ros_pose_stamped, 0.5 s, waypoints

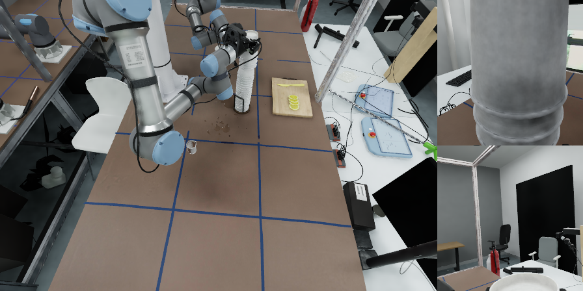R 501 -119 454, 58 81 -2, 81 -58 -9, 69. L 477 -114 303, 52 -77 -37, -83 -56 0, 82. Camera 409 -1123 1010, -3 57 -82, 100 7 2
right_pose: {position: {x: 0.5006, y: -0.1190, z: 0.4544}, orientation: {x: -0.648, y: -0.299, z: -0.609, w: 0.348}}
right_gripper: {position: 0.0692}
left_pose: {position: {x: 0.4772, y: -0.1144, z: 0.3028}, orientation: {x: 0.732, y: -0.389, z: 0.495, w: 0.261}}
left_gripper: {position: 0.0821}

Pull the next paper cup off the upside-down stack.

right_pose: {position: {x: 0.5008, y: -0.1193, z: 0.4365}, orientation: {x: -0.650, y: -0.299, z: -0.609, w: 0.343}}
right_gripper: {position: 0.0694}
left_pose: {position: {x: 0.4773, y: -0.1147, z: 0.3030}, orientation: {x: 0.734, y: -0.387, z: 0.493, w: 0.261}}
left_gripper: {position: 0.0812}
